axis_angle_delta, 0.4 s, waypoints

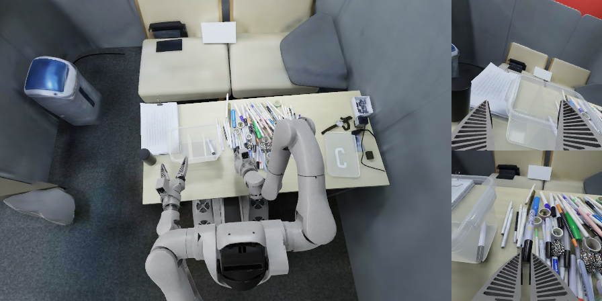R 413 -51 101, 66 12 -74, 18 -98 0, 13. L 354 272 207, 93 3 -37, 15 -94 31, 119. Camera 33 34 1272, 32 -1 -95, -6 -100 -1

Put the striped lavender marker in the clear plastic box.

right position: -0.3 8.0 13.0; rotation: 0.07 0.97 0.22 11.5; gripper: 0.7
left gripper: 11.9
